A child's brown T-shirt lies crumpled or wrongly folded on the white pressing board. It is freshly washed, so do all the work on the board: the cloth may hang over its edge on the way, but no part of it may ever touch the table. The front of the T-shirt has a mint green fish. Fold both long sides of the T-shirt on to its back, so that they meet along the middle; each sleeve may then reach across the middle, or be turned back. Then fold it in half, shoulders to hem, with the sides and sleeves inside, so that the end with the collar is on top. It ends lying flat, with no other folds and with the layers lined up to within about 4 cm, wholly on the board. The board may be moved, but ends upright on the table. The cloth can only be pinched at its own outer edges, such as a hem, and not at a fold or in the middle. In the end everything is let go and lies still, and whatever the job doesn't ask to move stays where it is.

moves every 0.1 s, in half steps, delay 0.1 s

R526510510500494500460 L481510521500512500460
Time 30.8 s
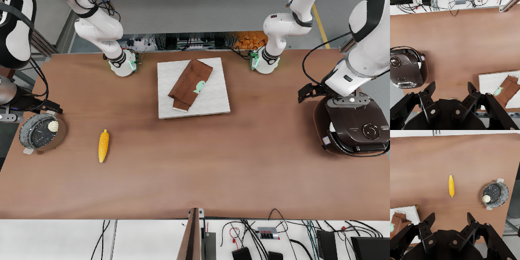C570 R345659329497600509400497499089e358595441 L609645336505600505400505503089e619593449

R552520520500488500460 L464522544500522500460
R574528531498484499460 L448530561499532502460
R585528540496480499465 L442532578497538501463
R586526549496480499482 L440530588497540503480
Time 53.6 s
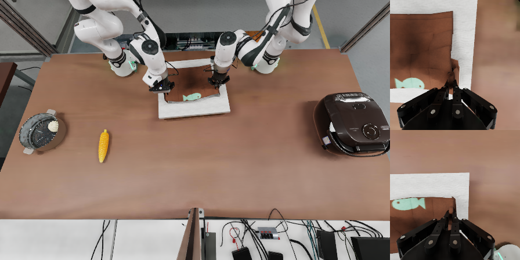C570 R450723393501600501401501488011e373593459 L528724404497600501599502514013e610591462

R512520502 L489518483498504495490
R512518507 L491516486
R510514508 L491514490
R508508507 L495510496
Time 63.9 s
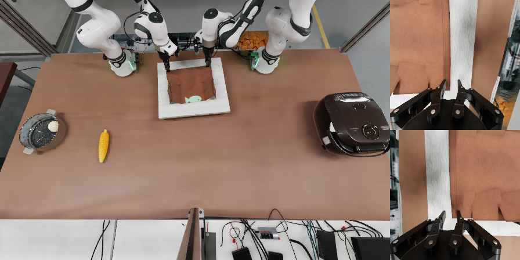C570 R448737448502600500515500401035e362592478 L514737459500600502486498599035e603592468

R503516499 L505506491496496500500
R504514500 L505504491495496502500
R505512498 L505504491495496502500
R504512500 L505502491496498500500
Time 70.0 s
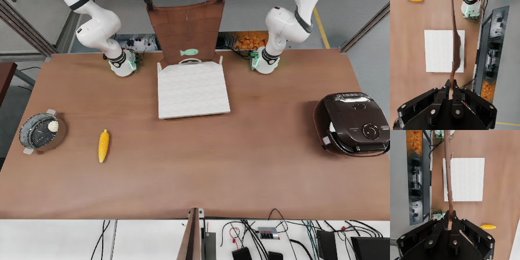C570 R447624440502600498512498401012e346595487 L522623450494600499488501599012e630593490

R532474463 L491482441502500488490
R526494467 L495502447502500488490
R521498469 L498504450500498489490
R517498472 L502504451499498491490
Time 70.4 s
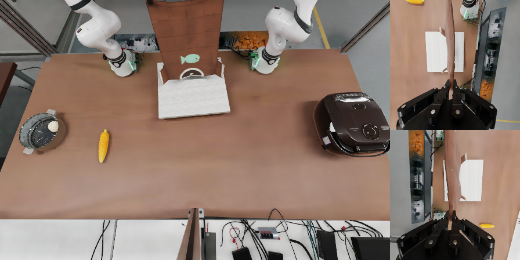C570 R449619438501600500512499401012e351593483 L521618448495600500489499599012e626591486

R518498477 L499502459499500491490
R515498484 L498502471
R510498491 L495502485
R505498498 L495500496
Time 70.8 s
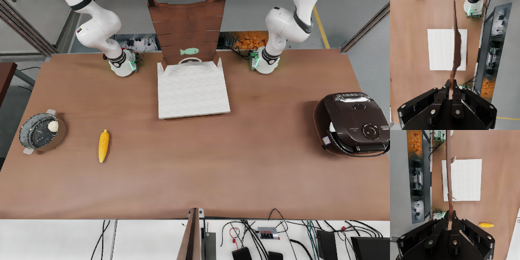C570 R451619435500600500511500401012e354593480 L521618442499600499488500599012e623591483

hold
R496500505 L503500503
R494500504 L505500504
R495502502 L506500502
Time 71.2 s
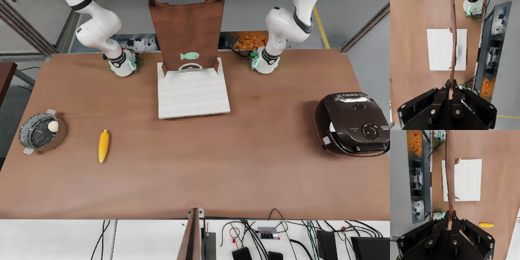C570 R452619434499600500511500401012e355593479 L520618442500600500489500599012e621591481

R495502502 L506500500
R495502502 L506500500
R495502502 L506500500
R495502502 L506500502
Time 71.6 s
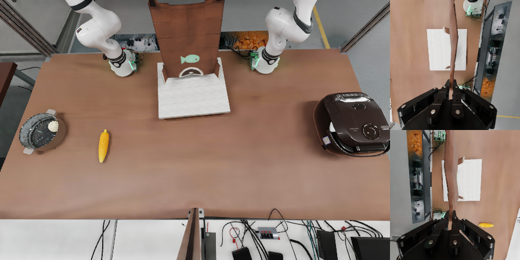C570 R452619434499600500511500401012e355593479 L520618442500600500489500599012e621591482

R495502502 L506502502
R496504500 L504502501
R496506500 L504504501
R498506499 L502506501
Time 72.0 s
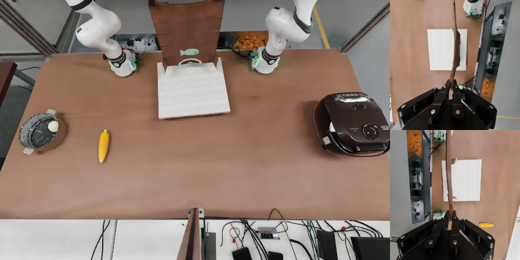C570 R452618435500600500511500401012e355593480 L520618442500600499489501599012e621591482

R498504499 L502506501
L500506500
hold
hold
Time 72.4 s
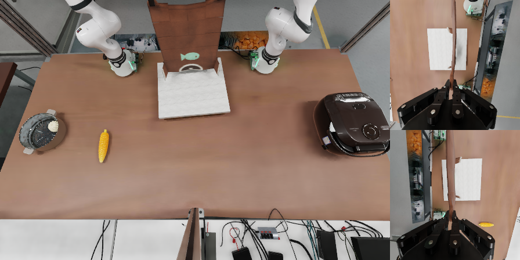C570 R451619435499600500511500401012e354593480 L521618442500600499489501599012e622591482

R503500497
R503500497
R503500497
hold
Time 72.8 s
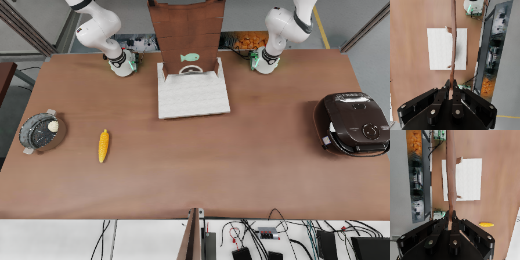C570 R451619435499600500511500401012e354593480 L521619442500600499489501599012e622591482

hold
hold
hold
hold
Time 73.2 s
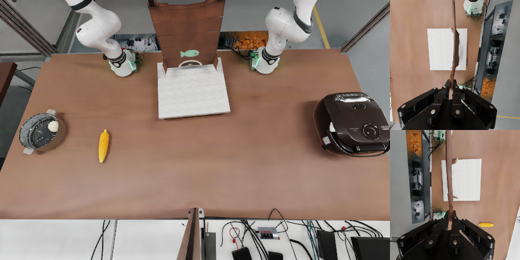C570 R451619435499600500510500401012e354593480 L521618442500600499489501599012e622591482

hold
hold
hold
hold
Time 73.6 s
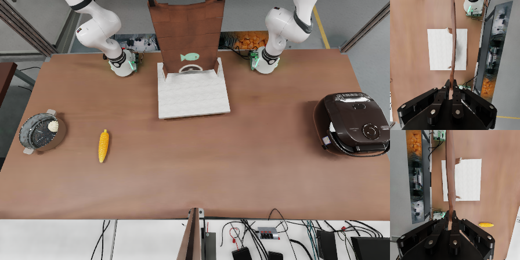C570 R451619435499600500510500401012e354593480 L521618442500600499489501599012e622591482

hold
hold
hold
hold
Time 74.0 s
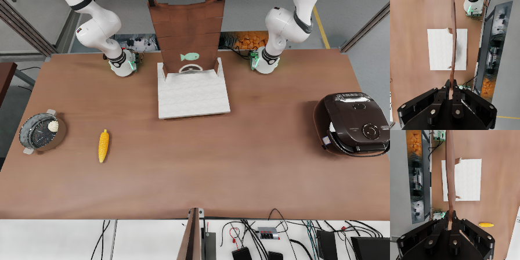C570 R451619435499600500510500401012e354593480 L521618442500600499489501599012e622591482

hold
hold
hold
hold
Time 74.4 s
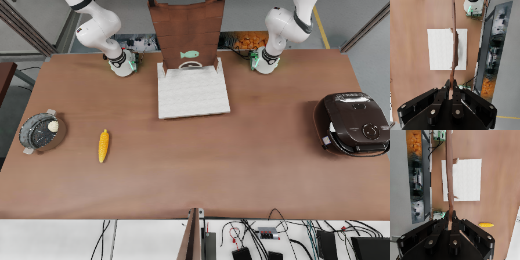C570 R451619435499600500510500401012e354593480 L521618442500600499489501599012e622591482

hold
hold
hold
hold
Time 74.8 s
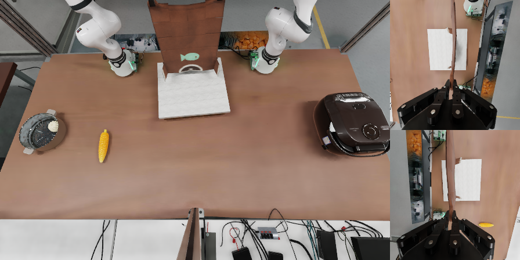C570 R451619435499600500511500401012e354593480 L521618442500600499489501599012e622591482

hold
hold
hold
hold
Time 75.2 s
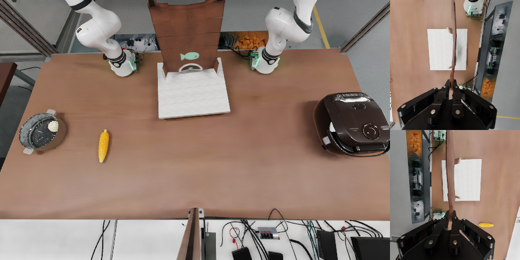C570 R451619435499600500511500401012e354593480 L521618442500600499489501599012e622591482

hold
hold
hold
hold
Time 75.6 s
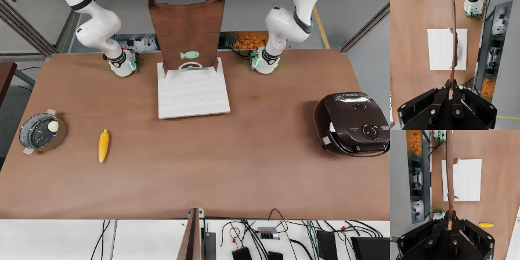C570 R452619435499600500511500401012e354593480 L521618442500600499489501599012e622591482

hold
hold
hold
hold
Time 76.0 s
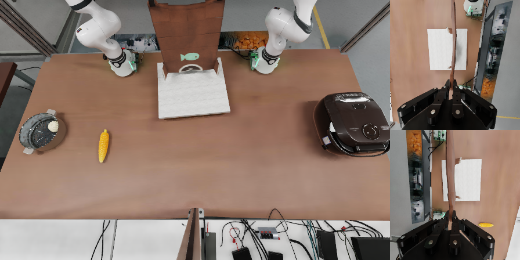C570 R452619435499600500511500401012e354593480 L521618442500600499489501599012e622591482

hold
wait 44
R499500530500516500490 L493500529500484500490
R498500559500530500490 L486500557500468500490
R496500559498530499490 L486500559500468500490
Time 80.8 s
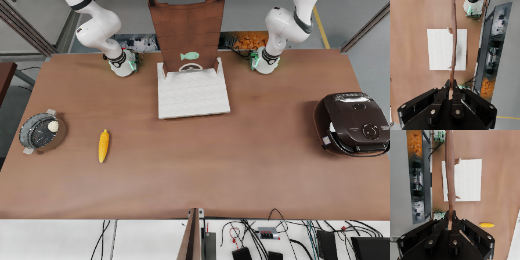C570 R452619436500600501508501400012e354593480 L520619443500600500486500599012e622591483

R488498575497536501490 L484498573498462499490
R482498585497544501490 L484496580498454499490
R479500569497538501490 L488496564498460499490
R478500573495540502490 L488496568498458499490
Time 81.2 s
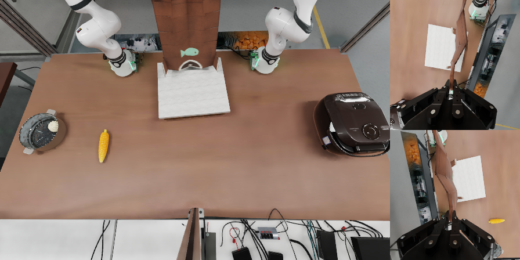C570 R453618447501600502491502400012e353593483 L517619454500600500469500595012e622591485

R478502577497546503490 L484494573498454499490
R480504561497538503490 L488492558500460500490
R481504566497542503490 L485490565497458501490
R481504570497546503490 L483488571499454502490
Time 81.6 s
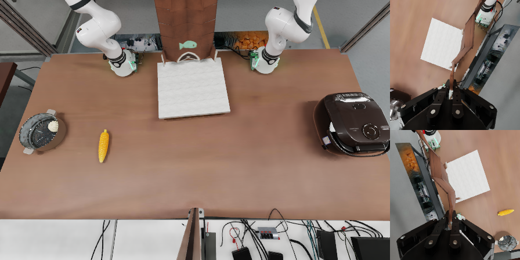C570 R453618458501600502473502404012e351595487 L515620465500600500452500588012e622591487

R482504557497540503490 L486488557499460502490
R482504564495542502490 L483488564498458499490
R481504570495546502490 L481488570498454499490
R483506555495540502490 L484488558500462500490
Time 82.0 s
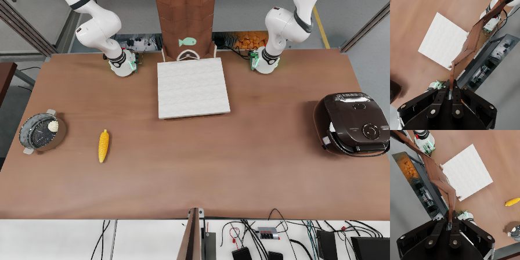C570 R452618469501600502455502411012e350596491 L513620475500600499436500577012e621592489

R481524555494530504490 L486506557500472500490
R480542552495522502490 L489524556500480500490
R478558524495502502490 L496540526500498500490
R478568491495484502490 L504554500499516502490
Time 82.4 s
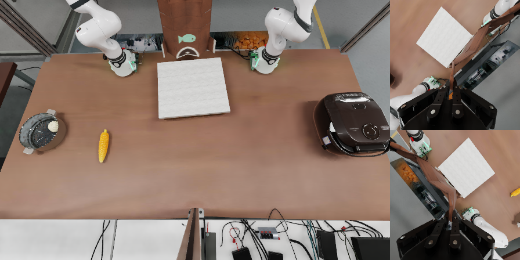C570 R451621478500600502445502416012e348598495 L511622484500600500428501569012e621592491

R483560450494468500490 L516550459499532502490
R485552423496458499490 L525542430499542502490
R485534428494468498490 L523524440499534504490
R487524418494468498490 L522516433499532504490
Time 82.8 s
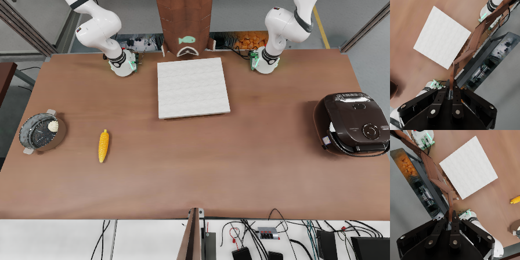C570 R450629474499600503458502409012e345599497 L512629479501600501439500579012e623593492

R489520412492466499490 L521516431497534503490
R491520413492466499490 L521516431495534502490
R495526408491466501490 L520522420495532502490
R498532405493466502490 L521528414493532502490
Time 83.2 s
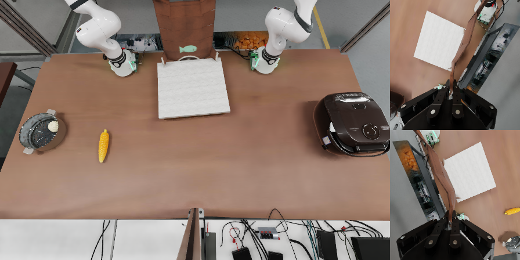C570 R449631462501600503474503404012e344598495 L514631469500600503453498588012e625593491

R501536404493466502490 L520532409493532502490
R502546406499468502490 L521544414495532502490
R503554409503470503490 L519552417499530502490
R504560413505472504490 L520558422501528503490
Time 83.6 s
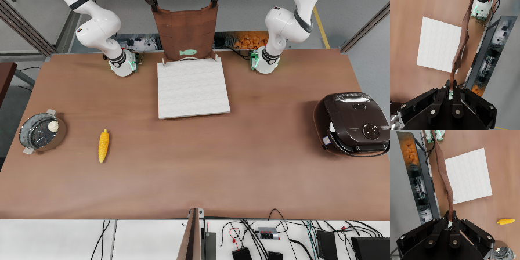C570 R449637449502600503489504401012e344597492 L516636456499600504468495595012e627592490

R504566418509476504490 L518564427506524502490
R504570424511478504490 L515568433509520504490
R503572426514480503490 L511572440514518503490
R503552448509484504490 L503552465512514502490
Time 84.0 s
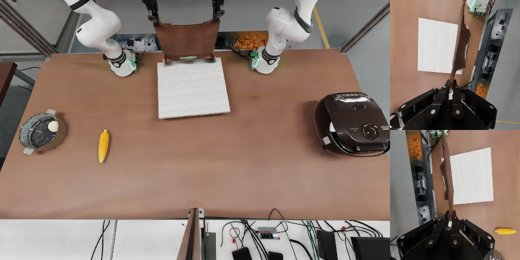C570 R450646438501599511500511401012e347595486 L520646443498600509479491597012e628592488

R505552448511486504490 L498552467516512502490
R506552446514486503490 L493556463518512503490
R507560438516486502490 L492564450522514504490
R506546451512490502490 L489552461516510502490
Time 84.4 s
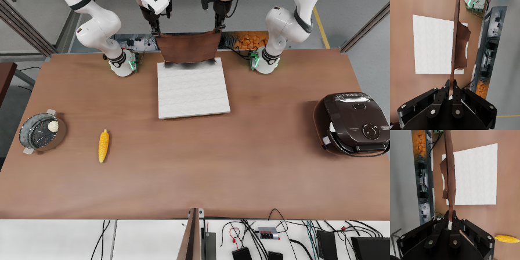C570 R451654431499598517506517402012e350593481 L522653438497599515484485597012e627591486

R507550449516492502490 L489554457519508501490
R510552446518494503490 L488556454521506502490
R511556438523494502490 L489562444525506501490
R511540449519496501490 L490548455521504502490
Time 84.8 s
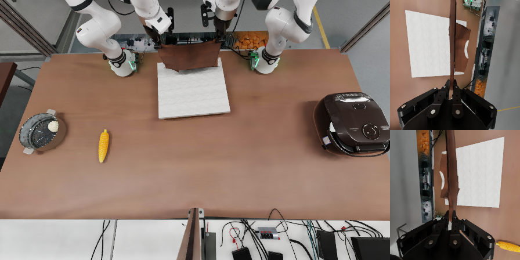C570 R451664423497596527509527404012e356592473 L523662429496597526488474596012e624590479

R514542443521496502490 L489552451523502502490
R515542439521496502490 L488554448523502502490
R516548431525496501490 L491560441527502502490
R515534446521496502490 L488546454521502502490
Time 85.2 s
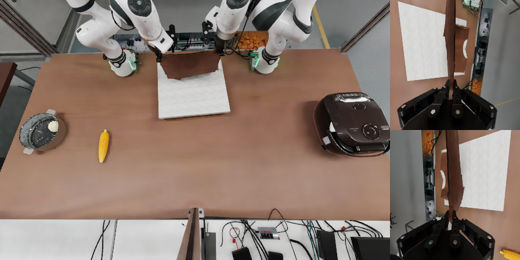C570 R452672415496593537509537408012e363592465 L524670422494593536489463592012e619590472

R514538443523498502490 L485550449522502500490
R514542443525496503490 L482552446523504501490
R511546438526496504490 L483558440525504501490
R508532452520496504490 L485544451521504502490
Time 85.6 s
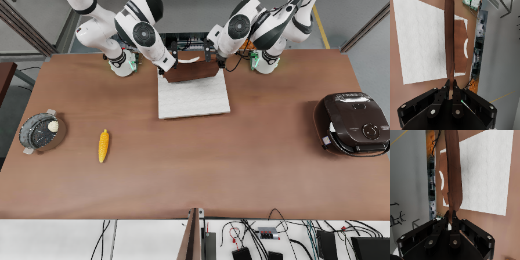C570 R453681407496589546509546412012e371593455 L525679415493589545489454588012e614591464

R510538448523496502490 L485548449523504501490
R510540446525496503490 L487550450526504499490
R509548439527496502490 L489556444528504500490
R509534450523496502490 L490544455523504501490
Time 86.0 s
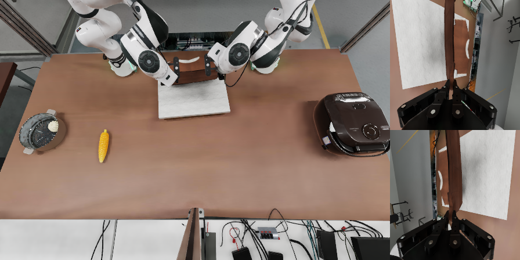C570 R454689400495584555508555417012e378597444 L525687407491584554490446583012e608593454

R510540446523496502490 L488550453523504501490
R511544444525496503490 L489552451526506499490
R511550438527496502490 L489560444530506501490
R509536450522496500490 L489546457523504501490
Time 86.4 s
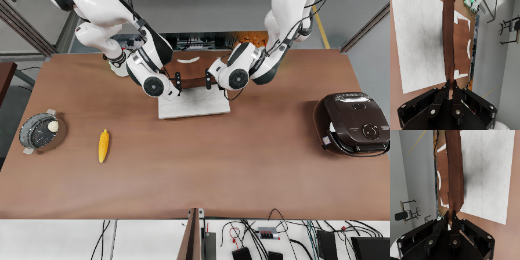C570 R454697393493578563507563423012e385603433 L526695400490578561490438578012e603597443

R510544448522496500490 L488554454523504501490
R510548448522496500490 L490560455523504501490
R510554446523496501490 L491566451525506501490
R509538456520496499490 L489550461522506500490
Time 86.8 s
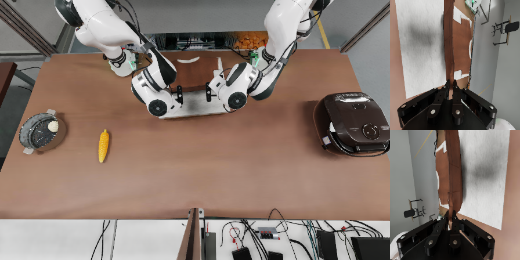C570 R455706387493572569506570429012e391612423 L527704393489572568491431572012e598604432

R509546454520496499490 L490558460523504501490
R509552450522496500490 L489562457523504501490
R508558445523496501490 L490572453525504501490
R509566443522498500490 L491578451523504502490
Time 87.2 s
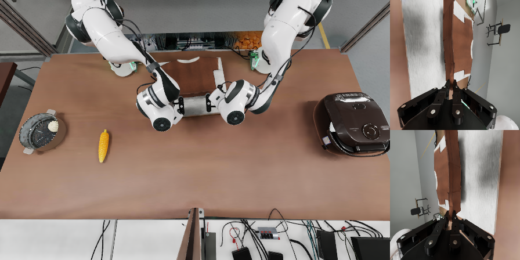C570 R456715381491565575505576435012e396623413 L527713388489566574491425566012e594612422

R510566448518498498490 L491578456521504502490
R509558454514498497490 L490568464516504502490
R509536465512498496490 L489550474514506501490
R508522473508498495490 L488538482510506502490
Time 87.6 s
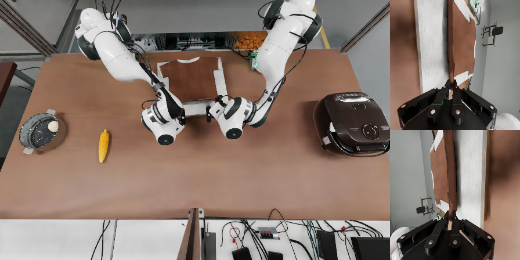C570 R456727375490560579504580440012e399637405 L528724381489561579492420560012e592623412

R507514477506498496490 L488530487508506501490
R505510481504498495490 L491526490506504500490
R504506484506498496490 L495524492506504500490
R501506487506498496490 L496522494504504500490
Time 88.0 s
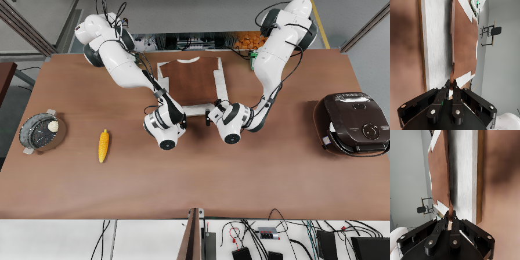C570 R457731372490559580504581441012e401644402 L527729379488559580492420559012e590628409

R499508487506498496490 L498524495504504500490
R499508487504498495490 L498524495504504500490
R498508489504498495490 L497526492504504500490
R497504490504498495490 L496524494504504500490
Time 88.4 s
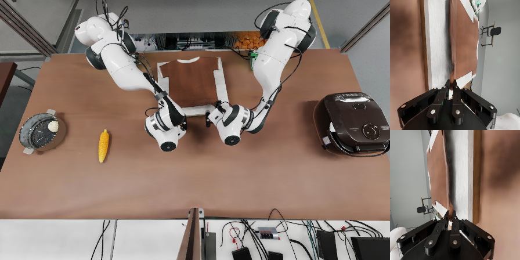C570 R458734371491559580505581441012e401647401 L527731378488559580492419558012e590630408

R497498490 L495520496504506500490
R497496490 L496516499503506499490
R497496492 L496512499503506499490
R497496492 L496510500503506497490
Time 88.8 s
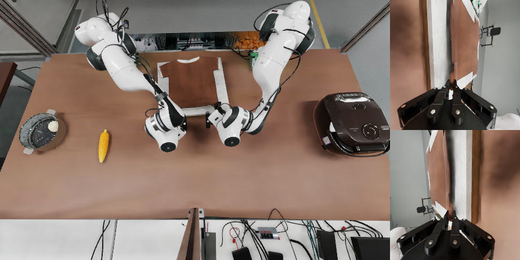C570 R458735371491559580505581441012e401648400 L527732378488559580493419558012e590632407

R498496495 L497510501503506497490
R496496494 L497510501503504497490
R496496494 L499508502
R495498496 L502506501
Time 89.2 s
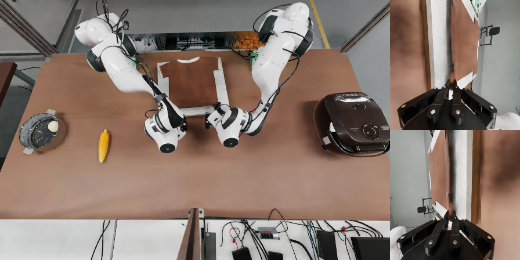C570 R458734370492558581506582443012e401649400 L526733377488558581493418557012e589633406

R496498499
L502496501
L502496501
L502496501
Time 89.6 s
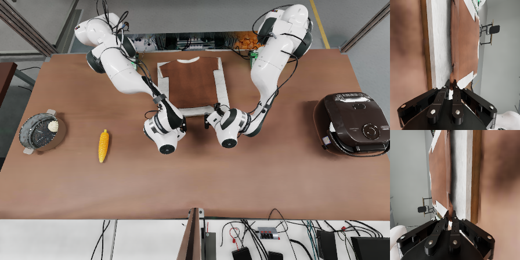C570 R458734370492557581507582443012e400650399 L527734377490557581494418557012e589635406

L501496503
L501496503
L501496503
L501496503
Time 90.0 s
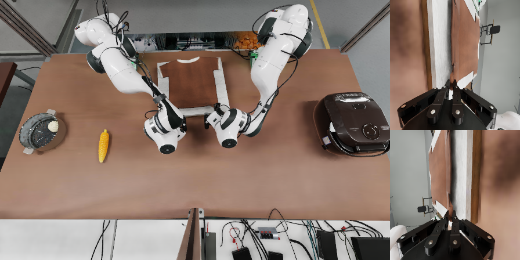C570 R458734370491557581507582443012e400650399 L527734377490558581493418557012e589635406

L501496503
R499500502499500502524 L501496503500500500524
R497500501499500502524 L501496503500500500524
R498500499499500502524 L501496503500500500524
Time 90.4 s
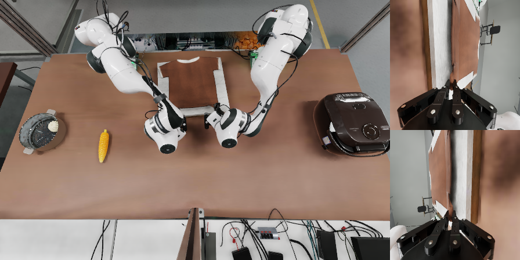C570 R458734370491558581507582443012e400650399 L527734377490558581493418557012e589635406

R498500499499500502513 L503498503500500500515
hold
hold
L503500503
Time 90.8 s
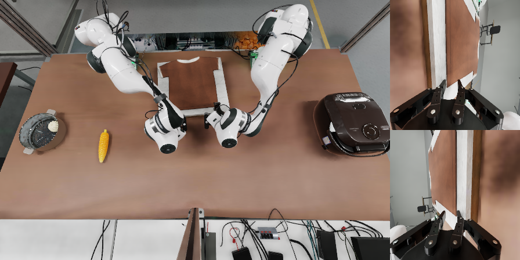C570 R457734370491558581507582443035e400650399 L526734377490558581493418557036e589634406

hold
hold
hold
hold
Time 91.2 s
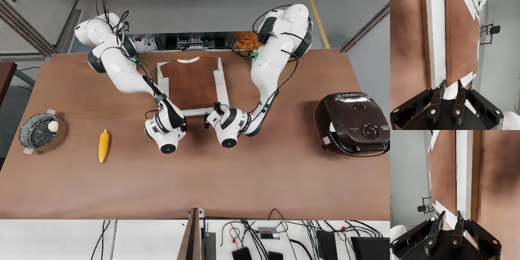C570 R457734370490558581507582443035e401650399 L527734378490557581493418557036e589634406

hold
R503484482486502499500 L502488479486500499500
R504470463471502497500 L504474461469500497500
R503456465461510500500 L504460463462492494500
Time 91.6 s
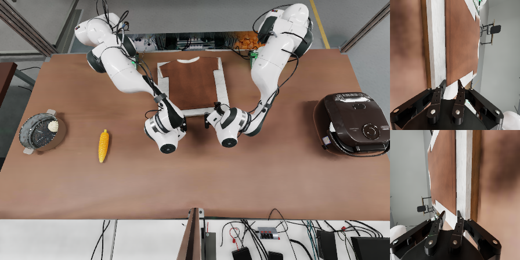C570 R458734369491560580507580441035e400648400 L527733377491559580493420559036e589632407

R498444482460516504500 L504446478459484488500
R487438516464528510500 L505440510465474484500
R479438543469536514500 L508440533471466480500
R472442562475542516500 L511442549474460479500
